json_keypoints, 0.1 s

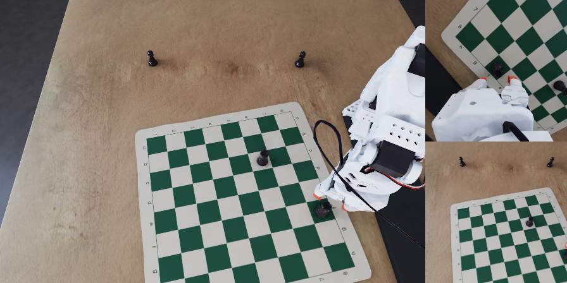R 108 163 58, -2 -2 -100, 85 -53 -1, 34. Camera 293 285 493, 0 -48 -88, -100 5 -3
{"arm": {"points": [110.3, 165.4, 178.4, 85.4, 177.7, 58.6, 130.8, 149.1, 58.3]}}

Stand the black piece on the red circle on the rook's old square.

{"arm": {"points": [111.4, 166.8, 178.5, 87.1, 180.8, 58.7, 133.2, 151.8, 58.3]}}
